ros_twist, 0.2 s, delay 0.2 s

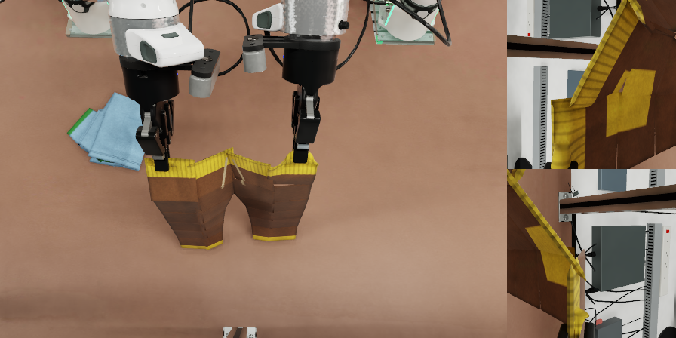R 675 -123 478, 64 -1 -77, 77 -2 64, 12. L 664 97 500, 71 -3 -71, -71 1 -71, 12. Camera 873 28 1040, -32 -1 -95, -2 100 0

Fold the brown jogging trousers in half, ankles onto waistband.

right_twist: {linear: {x: -0.106, y: -0.003, z: -0.036}, angular: {x: 0.00, y: 0.00, z: 0.00}}
right_gripper: {position: 0.000}
left_twist: {linear: {x: -0.107, y: 0.003, z: -0.034}, angular: {x: 0.02, y: -0.02, z: 0.00}}
left_gripper: {position: 0.000}
